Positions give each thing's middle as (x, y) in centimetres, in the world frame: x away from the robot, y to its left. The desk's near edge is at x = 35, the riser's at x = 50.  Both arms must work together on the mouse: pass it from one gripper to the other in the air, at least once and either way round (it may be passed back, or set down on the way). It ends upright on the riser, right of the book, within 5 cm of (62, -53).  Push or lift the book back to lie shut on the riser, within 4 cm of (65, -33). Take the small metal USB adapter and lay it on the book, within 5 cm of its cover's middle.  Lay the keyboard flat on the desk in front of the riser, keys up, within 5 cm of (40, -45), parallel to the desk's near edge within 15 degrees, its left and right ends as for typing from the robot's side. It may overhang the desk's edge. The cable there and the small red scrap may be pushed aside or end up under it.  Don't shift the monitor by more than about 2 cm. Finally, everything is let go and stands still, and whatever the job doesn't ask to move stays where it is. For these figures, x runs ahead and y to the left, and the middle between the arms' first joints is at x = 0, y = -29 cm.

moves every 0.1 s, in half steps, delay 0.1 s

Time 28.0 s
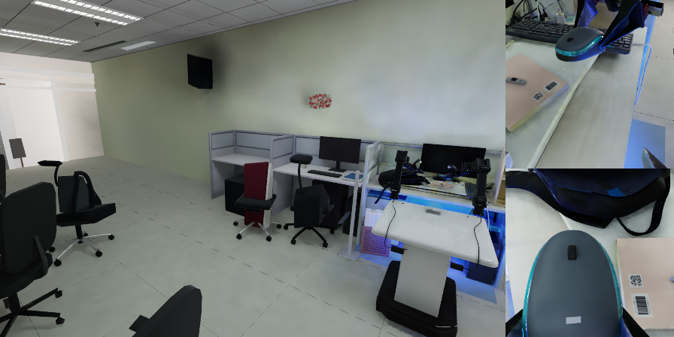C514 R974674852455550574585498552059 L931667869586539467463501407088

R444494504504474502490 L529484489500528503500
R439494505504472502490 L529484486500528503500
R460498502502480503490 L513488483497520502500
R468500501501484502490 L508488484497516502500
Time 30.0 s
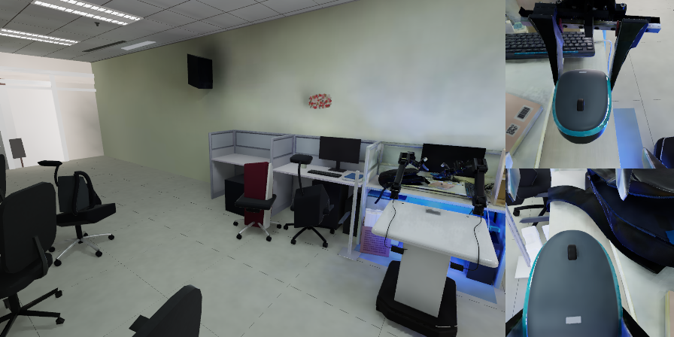C514 R958671855438547563569494572059 L942663868570544444438499422088

hold
hold
hold
L518512484
L533522471
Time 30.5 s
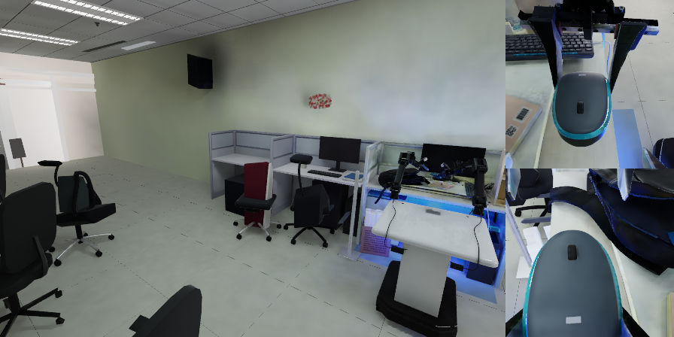C514 R958671855438546563569495572059 L943663867570544443438499422088

L537520470
L531514482
L524514489504496499500
L520514493
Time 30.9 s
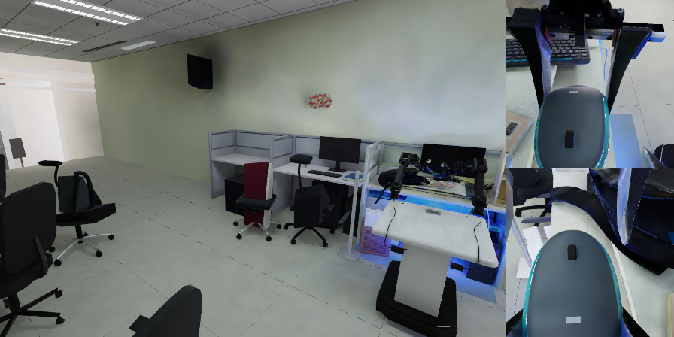C514 R958671855438546563569495572059 L949667861570542442437498423088

L516510495
L513508498
L512508496
L512506496
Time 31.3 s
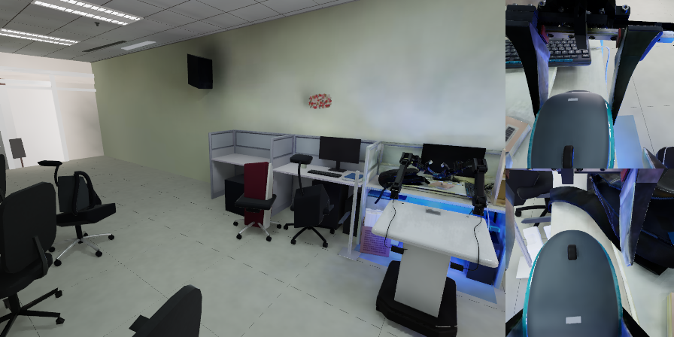C514 R958671855438546563569495572059 L952669859570542442437499423088

L512506496
L513508498
L508506501
L505504504504496502460
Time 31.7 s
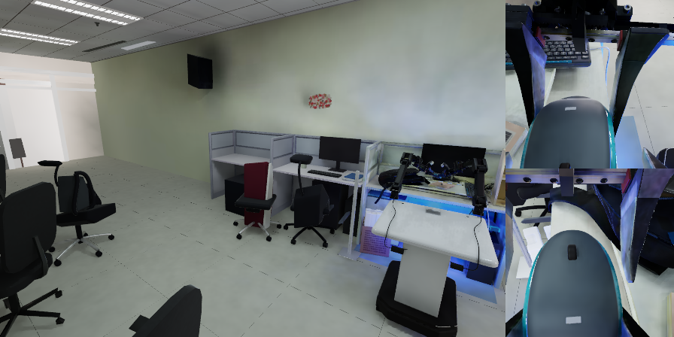C514 R958671855438546563569495572059 L954670857570542442437499423088

L502504506504496502460
L502502506504498502460
L500500503503498500460
L500500503501498502460
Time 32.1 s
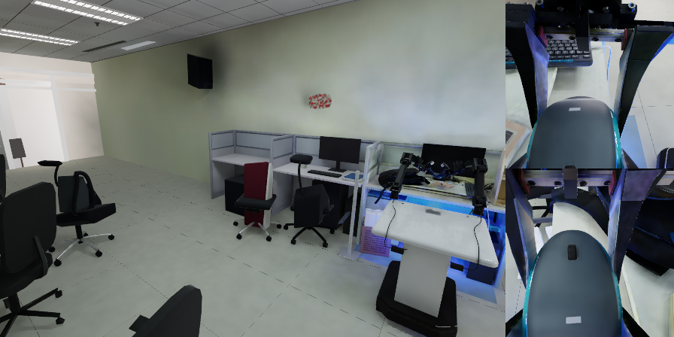C514 R957671854437546563569495573059 L954670858570543443437499422059

L500502503503498500460
hold
hold
hold
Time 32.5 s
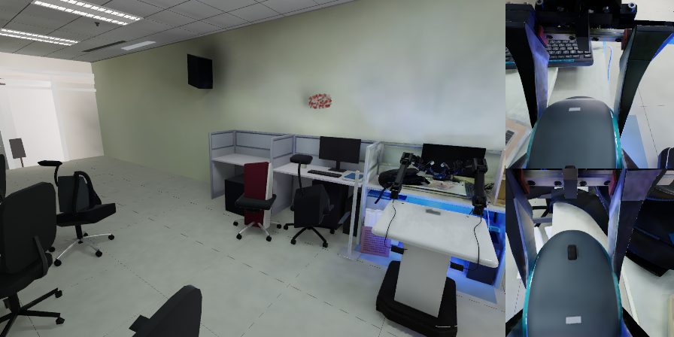C514 R957671854437546563568494573059 L954670858570543444437500422059

hold
R501500502498502501524
R501500502498502501524
R502500499500502500519
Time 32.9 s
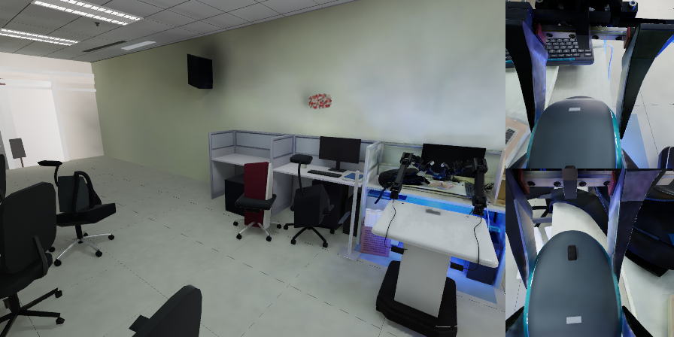C514 R958670855437546563569495572079 L953671858570545445438500421059

L502492496
L502492496
L500494497
L502494496
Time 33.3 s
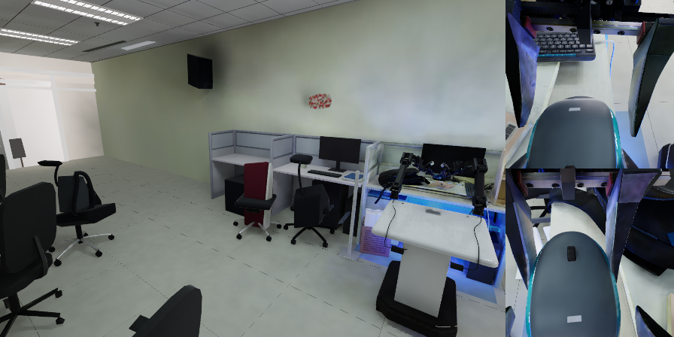C514 R958671855438546563569494572081 L953671858570545445438500421059

R519486481 L500494497
R541474465 L502496499
R552464456
R548476450497504510500
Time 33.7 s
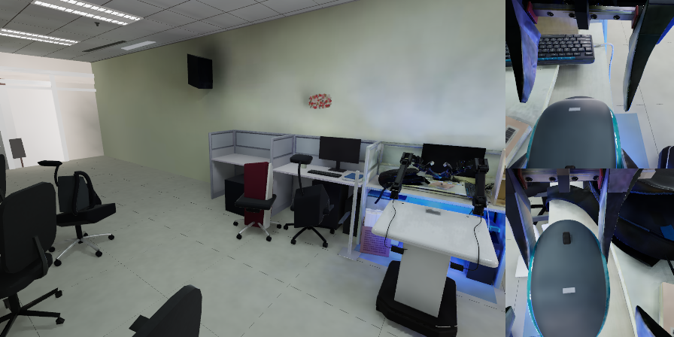C514 R965667850440547565571495570081 L954670858570544444438500422059

R544492445493510520500
R526500464494506519500
R519510471494510522500
R516518468494516529500
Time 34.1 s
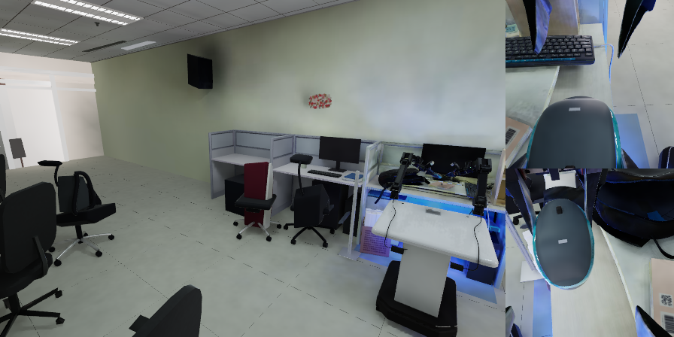C514 R972667842440543567576505565081 L954670858571544444438500422059

R527520465492522533495
R531516467493522535495
R529516469493522535494
R530518466493522535500
